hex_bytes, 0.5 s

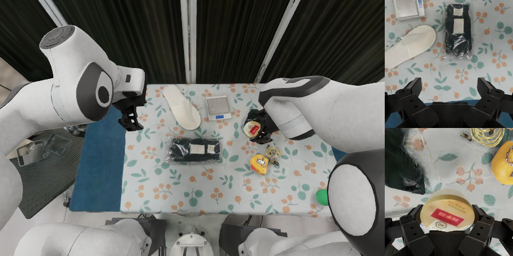R 252 772 331, -40 91 8, -17 2 -99, 71. L -159 586 306, 24 97 3, -3 4 -100, 85. Camera 859, 0 91 40, 100 0 0

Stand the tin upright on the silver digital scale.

3483E2A4A7FB80F7FFA10AB1470CA6818C077A0004
